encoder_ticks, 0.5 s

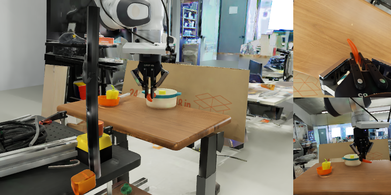R joints -10 20 -3 -127 0 146 -40, 536 -119 73, -1 0 -100, -47 88 0, 14. Camera -116 -754 273, 69 69 -23, 71 -71 0
1940,2273,2013,604,2046,3711,1589,14

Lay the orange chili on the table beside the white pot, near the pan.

1990,2276,2029,548,2037,3773,1665,0
